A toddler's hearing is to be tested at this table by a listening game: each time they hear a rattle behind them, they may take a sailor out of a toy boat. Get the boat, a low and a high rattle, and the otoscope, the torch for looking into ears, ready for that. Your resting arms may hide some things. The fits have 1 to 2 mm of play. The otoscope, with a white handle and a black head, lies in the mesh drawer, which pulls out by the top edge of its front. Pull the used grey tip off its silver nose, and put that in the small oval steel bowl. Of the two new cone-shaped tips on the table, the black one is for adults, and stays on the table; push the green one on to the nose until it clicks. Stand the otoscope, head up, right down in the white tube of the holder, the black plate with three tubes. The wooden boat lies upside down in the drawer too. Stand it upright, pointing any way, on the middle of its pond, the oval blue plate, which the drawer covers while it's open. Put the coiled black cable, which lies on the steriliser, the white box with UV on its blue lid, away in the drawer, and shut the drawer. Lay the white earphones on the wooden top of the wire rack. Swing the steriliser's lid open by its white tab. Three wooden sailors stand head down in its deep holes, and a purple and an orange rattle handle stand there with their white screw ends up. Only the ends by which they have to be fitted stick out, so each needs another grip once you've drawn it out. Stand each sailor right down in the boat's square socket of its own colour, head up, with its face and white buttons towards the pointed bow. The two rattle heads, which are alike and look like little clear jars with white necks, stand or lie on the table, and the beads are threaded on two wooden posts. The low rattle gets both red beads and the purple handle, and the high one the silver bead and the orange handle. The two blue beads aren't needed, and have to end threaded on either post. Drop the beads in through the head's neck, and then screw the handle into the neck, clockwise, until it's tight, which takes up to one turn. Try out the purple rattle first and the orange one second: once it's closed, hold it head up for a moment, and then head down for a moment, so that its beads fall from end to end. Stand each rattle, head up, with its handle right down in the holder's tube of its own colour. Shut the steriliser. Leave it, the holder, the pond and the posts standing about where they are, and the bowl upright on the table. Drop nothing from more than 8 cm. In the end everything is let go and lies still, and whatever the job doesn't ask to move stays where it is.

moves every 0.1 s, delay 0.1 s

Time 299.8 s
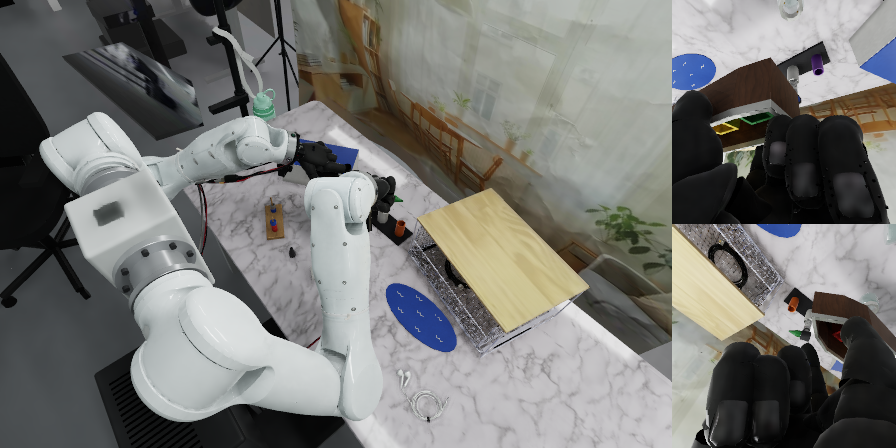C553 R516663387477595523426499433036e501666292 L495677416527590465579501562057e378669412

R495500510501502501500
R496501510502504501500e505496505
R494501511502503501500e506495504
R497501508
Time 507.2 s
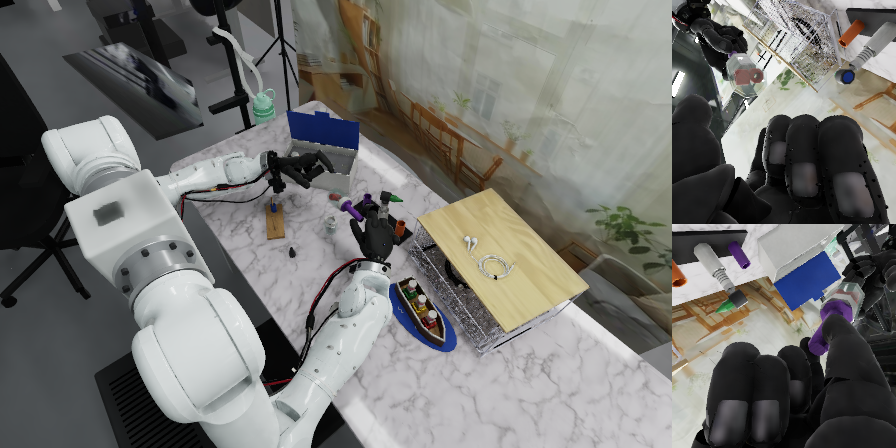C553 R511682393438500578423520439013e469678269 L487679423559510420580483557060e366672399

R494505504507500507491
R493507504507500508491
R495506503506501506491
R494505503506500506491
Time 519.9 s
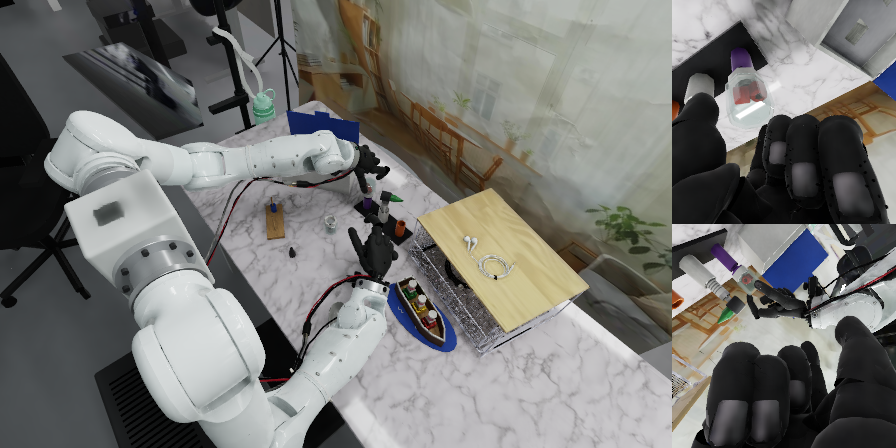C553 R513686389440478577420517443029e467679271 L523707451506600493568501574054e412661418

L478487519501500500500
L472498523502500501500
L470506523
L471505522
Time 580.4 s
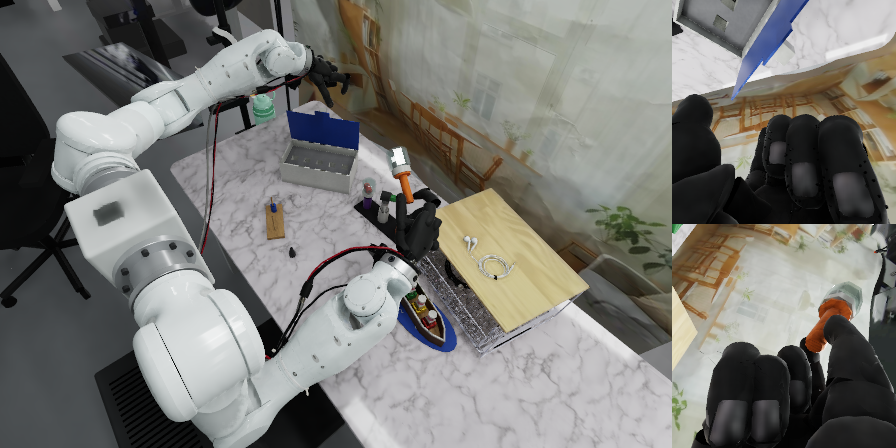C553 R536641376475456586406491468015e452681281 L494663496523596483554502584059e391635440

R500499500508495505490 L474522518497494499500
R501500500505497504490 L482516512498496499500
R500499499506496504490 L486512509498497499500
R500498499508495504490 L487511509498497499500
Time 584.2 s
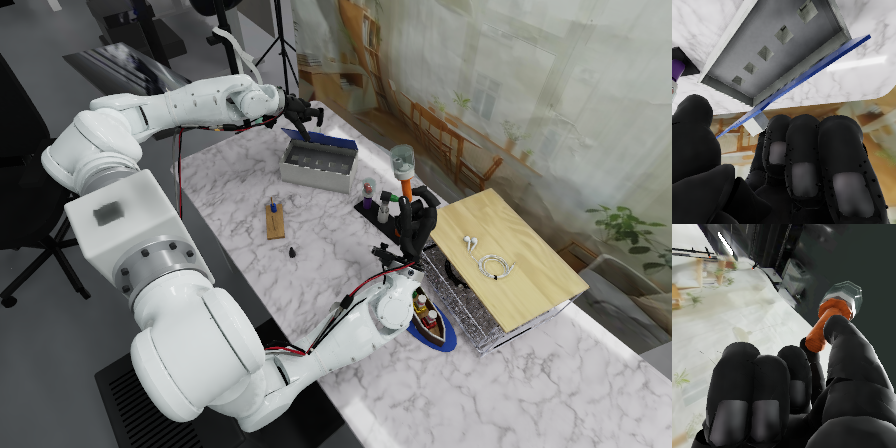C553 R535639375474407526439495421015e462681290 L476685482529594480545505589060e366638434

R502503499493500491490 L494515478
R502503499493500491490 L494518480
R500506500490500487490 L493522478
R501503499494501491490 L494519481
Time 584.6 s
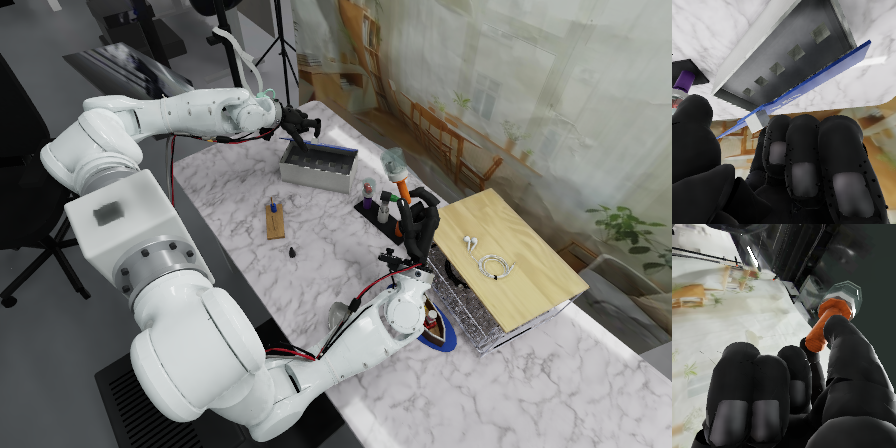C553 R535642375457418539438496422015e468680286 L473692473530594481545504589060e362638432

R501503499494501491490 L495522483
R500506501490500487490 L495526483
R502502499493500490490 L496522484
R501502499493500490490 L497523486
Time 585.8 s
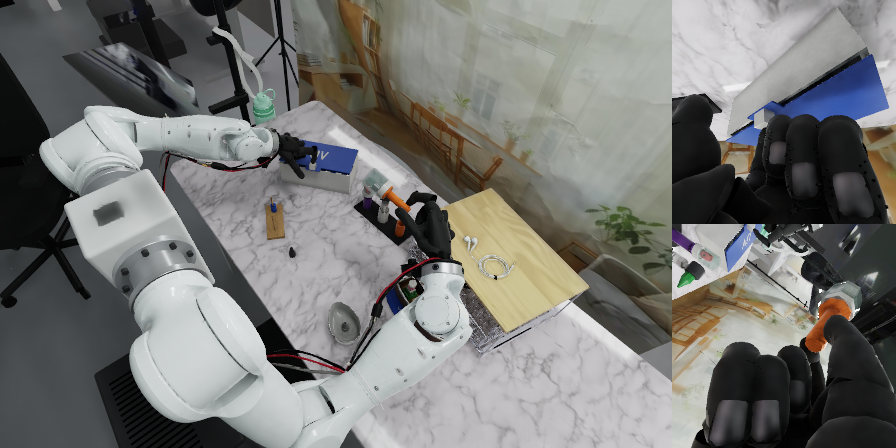C553 R535650376424477561437499422015e486674274 L471707464529594480546505589060e360642429

R499504500490500484490
R498504501490500484490
R498503501489499484490
R498503501489499484490
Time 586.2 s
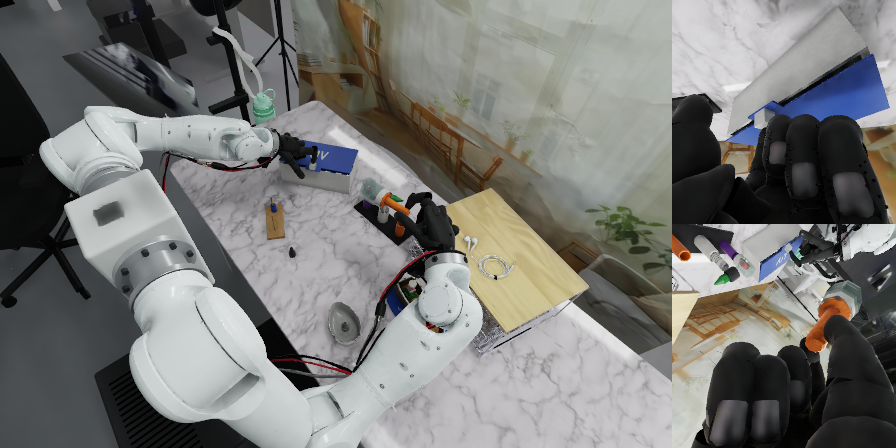C553 R535653376422505562438501422015e491671271 L471707464529594480546505589060e360642429

R498503501489499484490
R497504502489499484490
R498504502489499484490
R497504501489499484490
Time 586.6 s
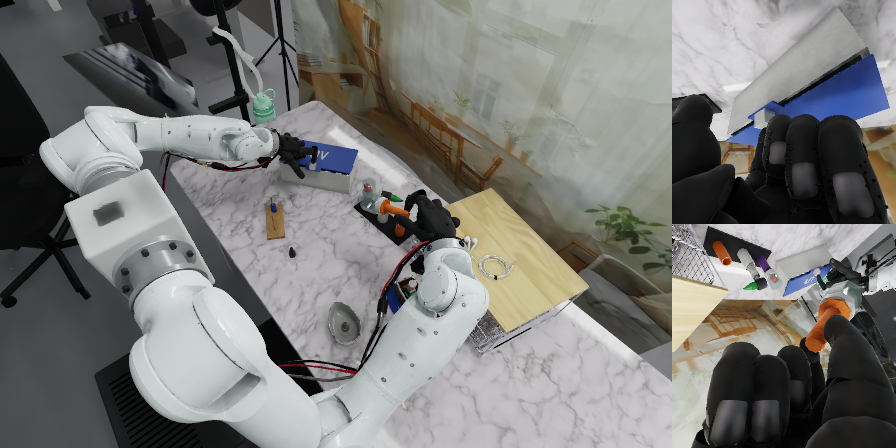C553 R535655376426530560438503421015e495668269 L471707464529594480546505589060e360642429

R497504501489499484490
R497504502489499484490
R497504502489499485490e513488494
R496504502489499485490e513488495
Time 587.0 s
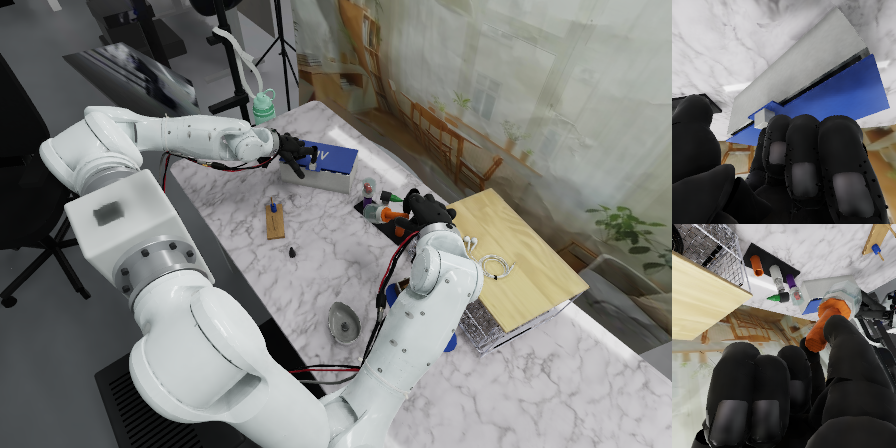C553 R535658377436556552439504421015e499665268 L471707464529594480546505589060e360642429

R496505502489499484490
R496505503489498484490
R496505502489498484490
R496505502489498484490
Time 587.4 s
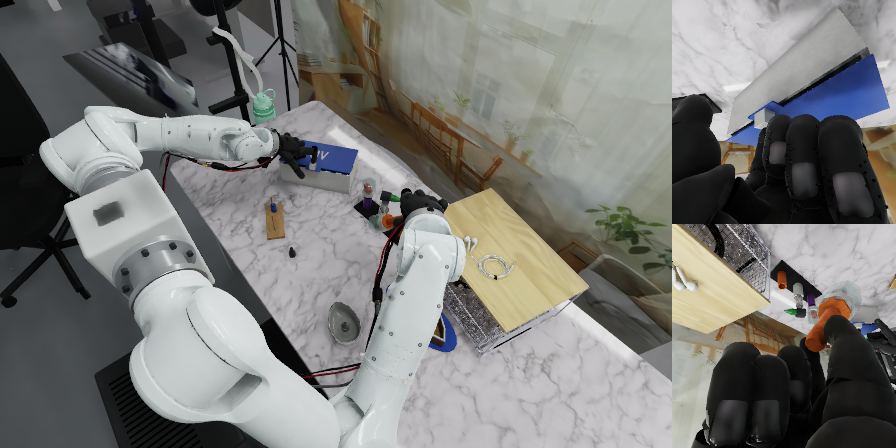C553 R534661377454580539440505420015e505661268 L471707464529594480546505589060e360642429

R495505503489498485490
R496505503489499485490
R496506503489499484490
R495503502494498491490
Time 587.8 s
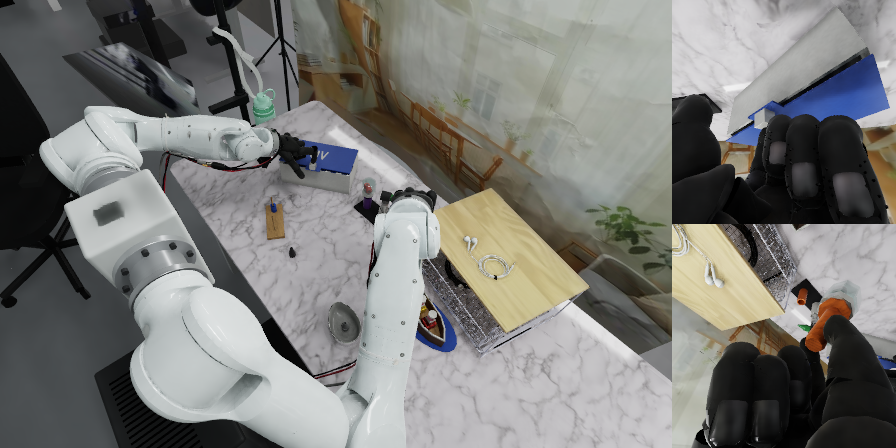C553 R535664377474594524441505419015e508658271 L471707464529594480546505589060e360642429

R494503503494498492490
R498506502490499487490
R495505503491498488490
R495504503493498490490
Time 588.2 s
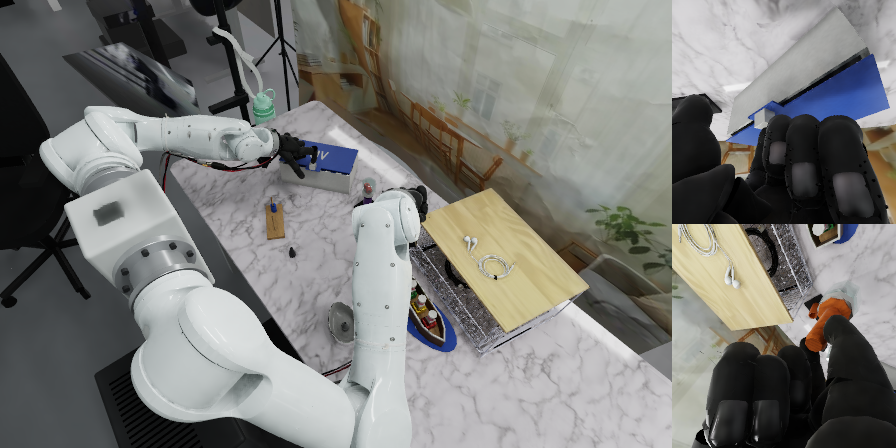C553 R534666378489598514443505418015e510657274 L471707464529594480546505589060e360642429

R497502502496499495490
R496501502
hold
hold
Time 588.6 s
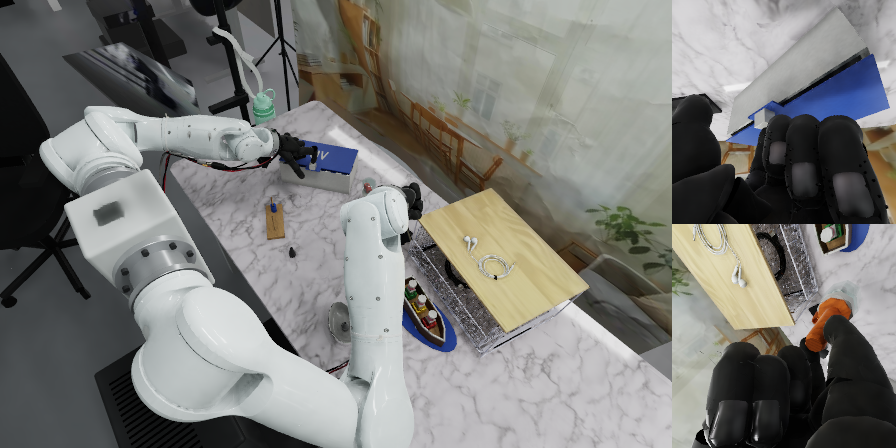C553 R533667378493599510443504418015e511656275 L471707464529594480546505589060e360642429

hold
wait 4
L500503500
L500505499
L500507499
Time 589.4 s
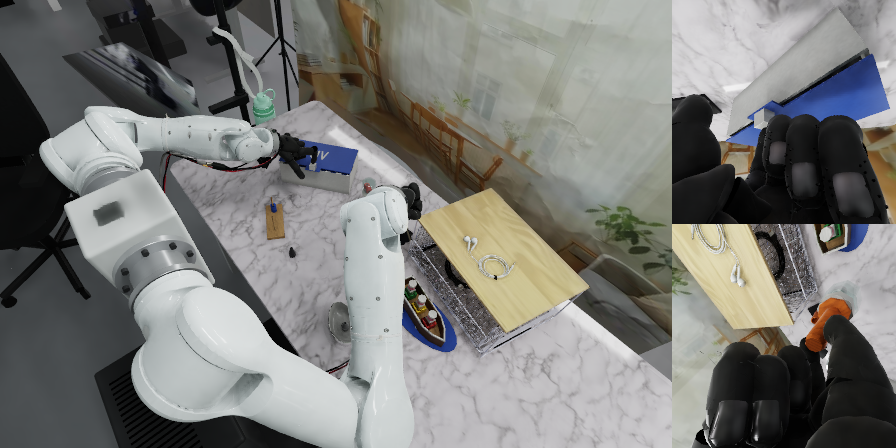C553 R533667378493599510444504418015e511656275 L471708464528594480546505589060e360643429

L499507499
L499508498
L499508498
L499509498
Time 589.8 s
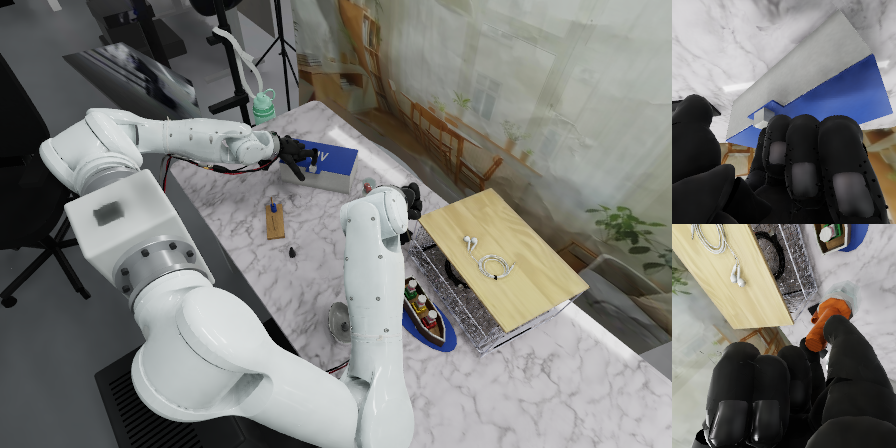C553 R533667378493599510444504417015e511656275 L471709464529594481546504589060e361644428

L498511497
L500500500500500500500
L500500500
hold
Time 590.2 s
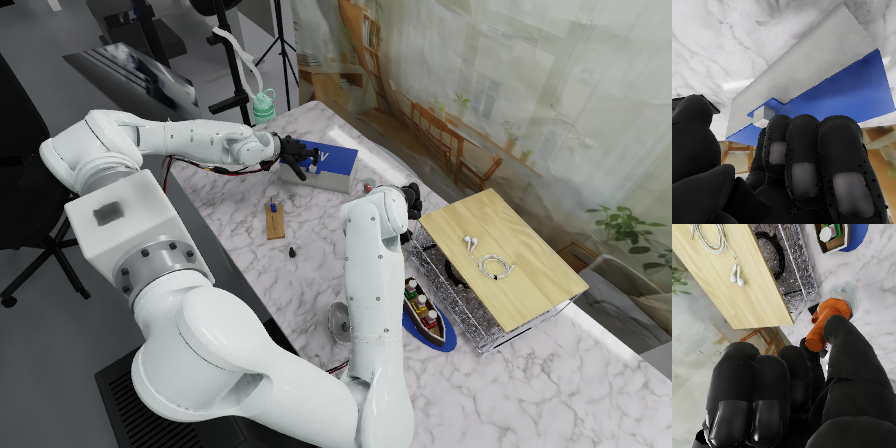C553 R533667378493599510444504417015e511656275 L472710464530594481546503589060e361644428

hold
hold
R497502502504500502490 L500488498500501499500
R495503503507500505490 L500474497499501498500
R493507503510500508490 L504470491498505492500
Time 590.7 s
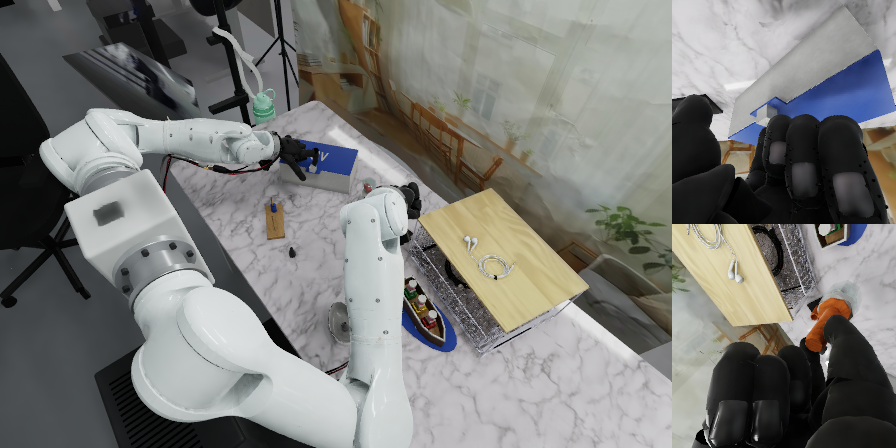C553 R532667379491599514444507417015e510657274 L472707463530593480546504589060e360643428

R493507504513500510490 L506477484496508487500
R491509504514500511490 L505486479495509486500
R492509504514501511490 L504487479495509486500
R491510503514501511490 L505488478494509487500
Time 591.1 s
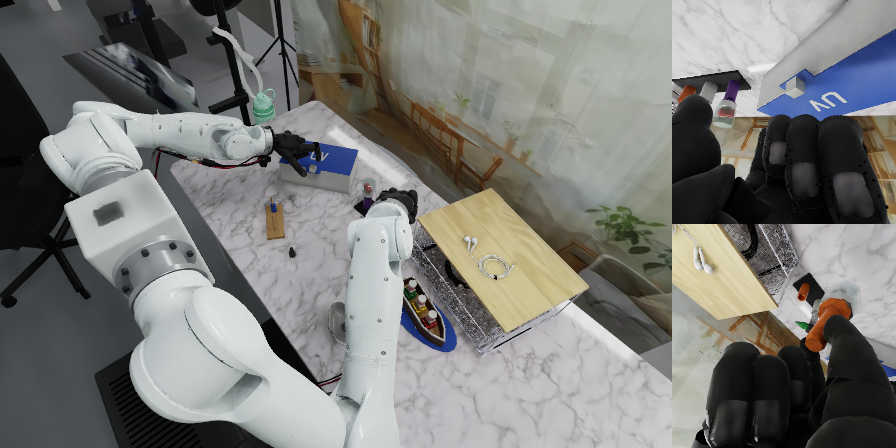C553 R527669382475590535444516419014e503661267 L476697455546583468558499582060e355639428

R492510504514500511490 L505488479494509487500
R492511504514500512490 L506488480495509486500
R492511504514501512490 L505489481495509486500
R492512504514501512490 L506488479494509486500
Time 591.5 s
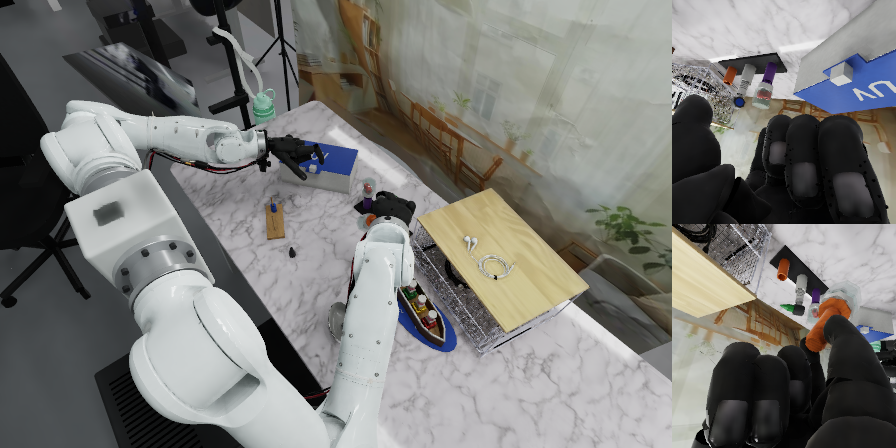C553 R523671385461575553441523423014e495665262 L479692445556569455568492573060e353639426

R492512504514500512490 L507488479494509485500
R492512504514500512490 L507488479494509485500
R492511505514500511490 L507489479493509486500
R491511505513500511490 L508489479493509486500
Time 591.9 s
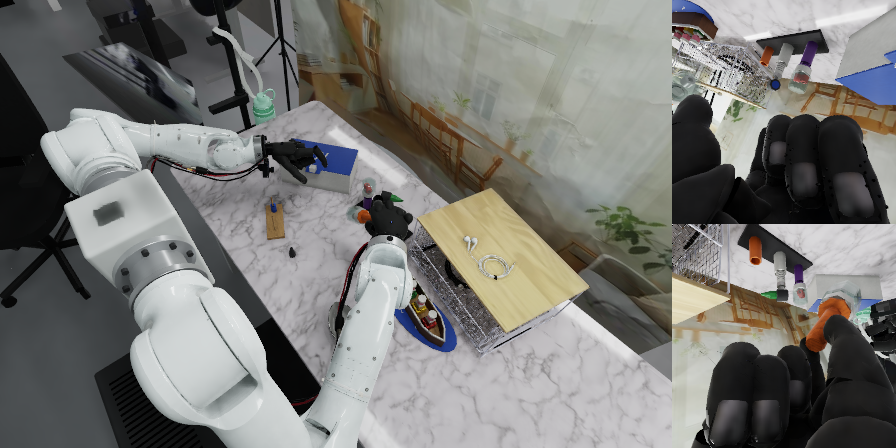C553 R519674387449555567438530428014e487669260 L482687436561552440576483563060e354644424

R491511505513500512490 L509487480494508485500
R491512505514501512490 L509487480494508485500
R492512506514501512490 L508487480494509486500
R495509503507500508490 L506492489497505492500
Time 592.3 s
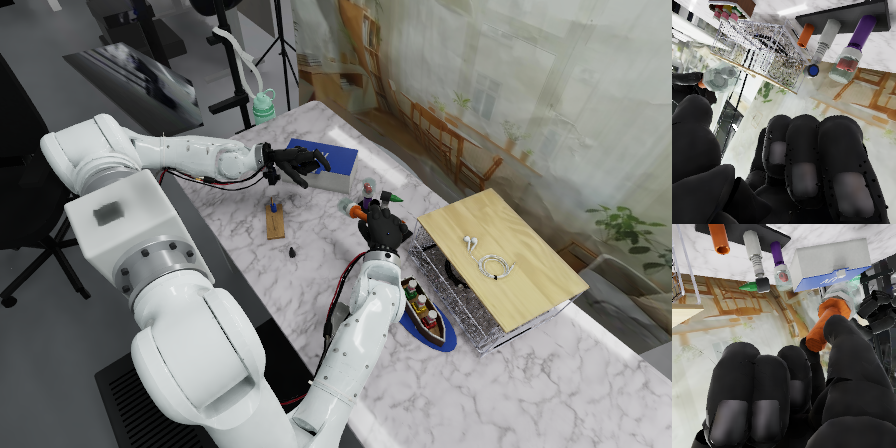C553 R516677390442531576432534434014e480673261 L485682427561533428579472554060e358651422

R494509503508500507490 L505493493498503494500
R492507506513500509490 L504492490497504492500
R489513507513500512490 L503495493497503494500
R490512506512500511490 L502498499
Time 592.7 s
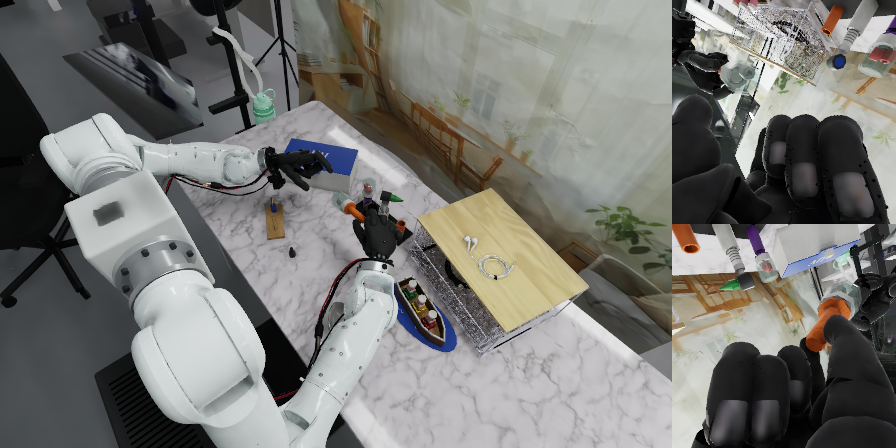C553 R513679391439514578429535439014e475675264 L486680423560526425579467552060e361655420

R494509504508500508490 L501498502
R495507503507500506490 L501497501
R495505504508500506490 L500498500
R494507505507499506490
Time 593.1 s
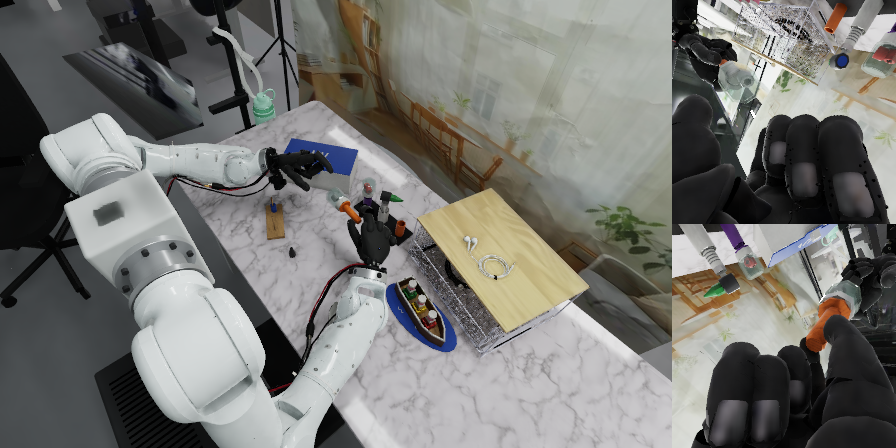C553 R510681393439497579425535443014e471677269 L487680424560525424579467552060e362655420

R496505504505499505490
R497504504506500505490
R496504504508500506490
R496505504505500504490
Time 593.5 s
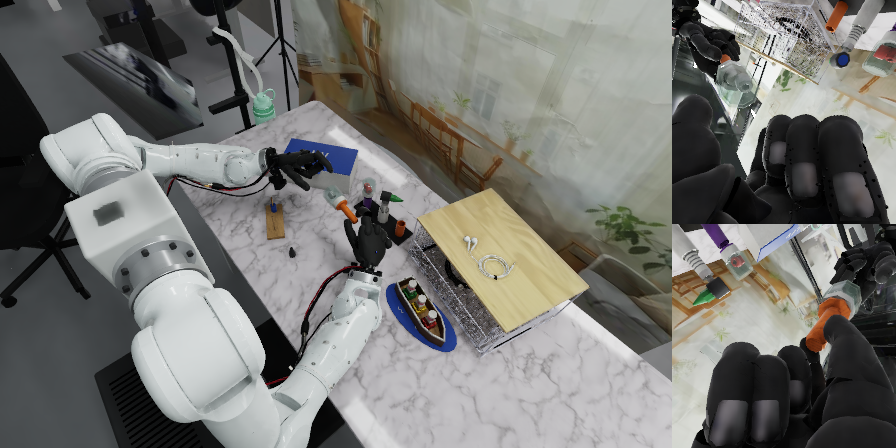C553 R508683394439482577423535447014e469679273 L487679423560525424579466552060e362655420

R498503502
hold
hold
hold
